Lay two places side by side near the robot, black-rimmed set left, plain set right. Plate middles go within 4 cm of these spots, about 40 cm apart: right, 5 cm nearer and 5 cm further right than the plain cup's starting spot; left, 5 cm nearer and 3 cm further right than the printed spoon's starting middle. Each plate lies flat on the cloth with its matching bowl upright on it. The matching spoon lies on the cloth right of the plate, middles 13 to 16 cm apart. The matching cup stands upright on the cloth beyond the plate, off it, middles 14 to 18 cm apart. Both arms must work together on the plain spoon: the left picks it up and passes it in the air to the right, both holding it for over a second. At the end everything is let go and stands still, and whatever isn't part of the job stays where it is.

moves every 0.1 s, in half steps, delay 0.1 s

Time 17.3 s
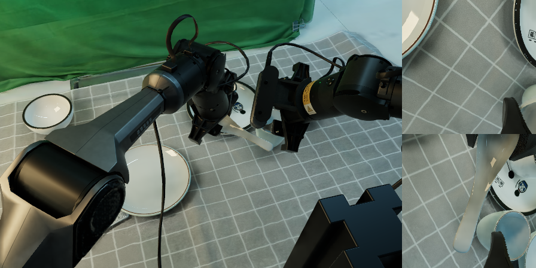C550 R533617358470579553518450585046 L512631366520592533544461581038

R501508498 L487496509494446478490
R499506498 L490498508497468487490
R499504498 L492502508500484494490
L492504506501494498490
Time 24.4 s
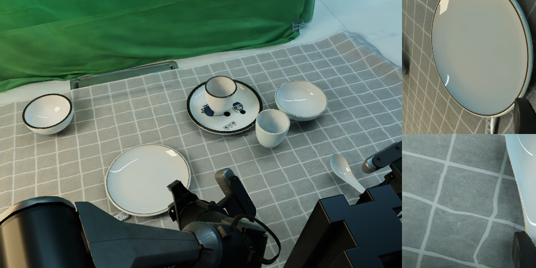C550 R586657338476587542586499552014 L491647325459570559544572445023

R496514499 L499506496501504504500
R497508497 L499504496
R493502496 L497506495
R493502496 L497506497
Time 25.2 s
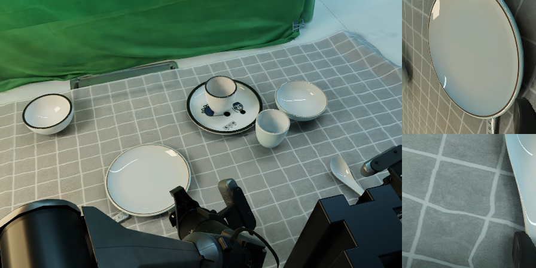C550 R586659338477587543586498551014 L491648324460569561539573443023

R495500497
R494500498
R496500499
hold
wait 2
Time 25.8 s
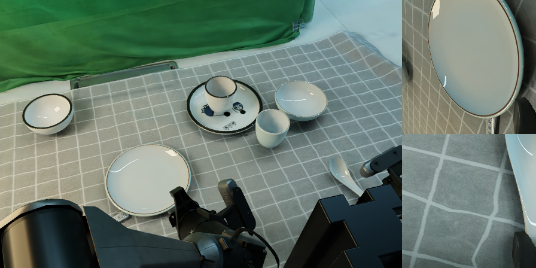C550 R586660338476587543586498551014 L491648324460569561539573444023

hold
hold
R500500500500502500522 L490516520
R500500500499502502522 L483532539
R500500500499502502516 L477544548
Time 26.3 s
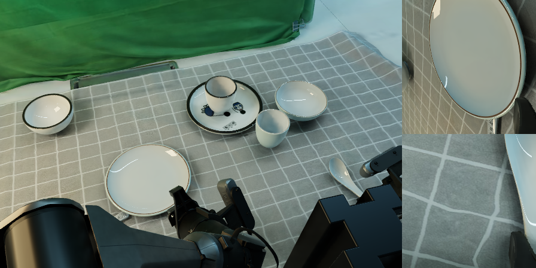C550 R586660338476587543586499552026 L490649326459568561538573444023

L479550548501502498500
R505488495 L484542537
R509476490 L488534530
R514456479 L495520517
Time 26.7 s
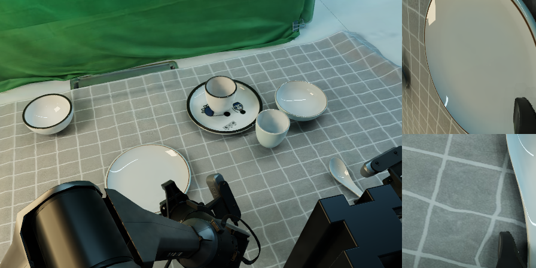C550 R586659337475587542586501551035 L485656333458567561537574444023

R519442474 L500510508
R514430493496506507500 L503506503
R508424517491512516500 L504504501
R496434567475532531494 L504504501
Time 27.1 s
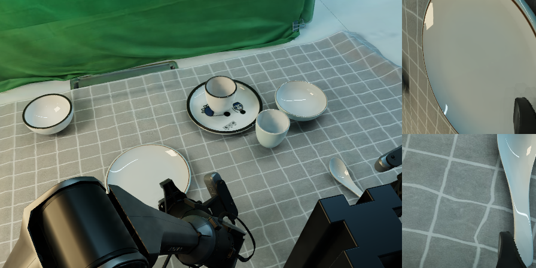C550 R587650335473586542587503550035 L485658334459567562537574444023

R486448604462550540494 L504504501
R479468625453568537500 L502502501499500498477
R481476632453580529500 L502502501499500498477
R483484634455592521500 L502500501500500500492
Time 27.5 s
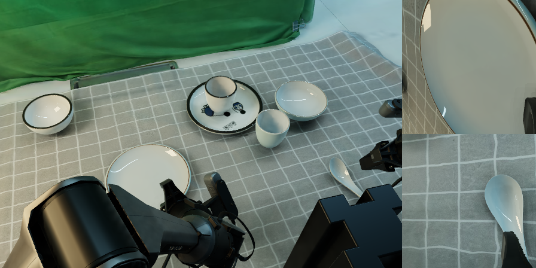C550 R584641351463588530592532521030 L485658334459568561538574444009

R483486634458596518500 L502500501500500500492
R480492642465598513500 L500476500507500504492
R481496648470598513500 L500450500514500508492
R484500630481578509500 L498426501519500513492
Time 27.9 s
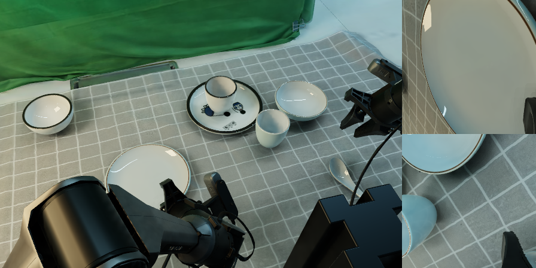C550 R580641372467591524584540463030 L485657334459567562537574444009

R487504608490556506500 L499410502523500514493
R494500567498530501500 L501430502518500511493
R500496537502514499500 L501450502513498506494
R503492519505504497500 L501468502510498503494
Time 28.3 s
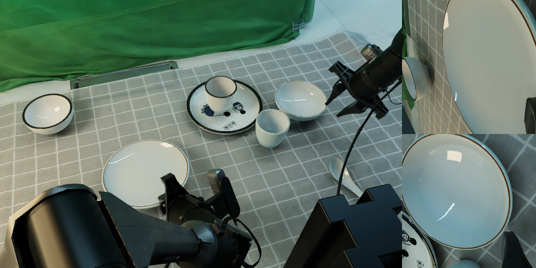C550 R577642387471593524567538436030 L484649334455559567532580450007

R505492514507500496500 L503472503508498500494
R503492513507500496500 L503474503508498500494
R503492513507500496500 L503474505508498500494
R503492511505500497500 L501478504506498500494
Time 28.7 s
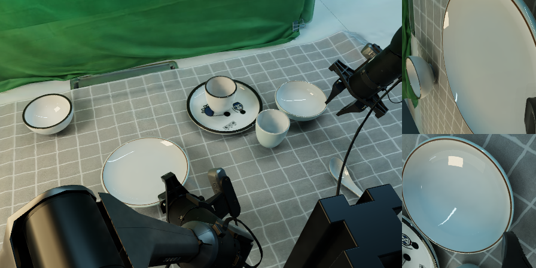C550 R577642387472593525566537435030 L485648334454558568531581451007

R502494509 L501486502
R501496504 L500494500
hold
hold
